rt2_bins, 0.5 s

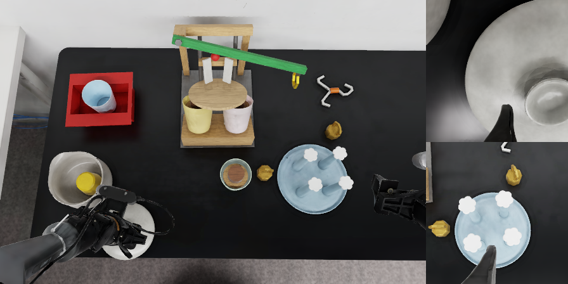R 227 -323 327, 54 -7 -84, -13 -99 0, 86. L 171 207 59, -1 1 -100, -28 -96 -1, 63. Camera 149 -6 859, 28 -1 -96, -2 -100 0

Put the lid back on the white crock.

0 128 128 128 128 128 128 38 127 128 117 128 128 128 98
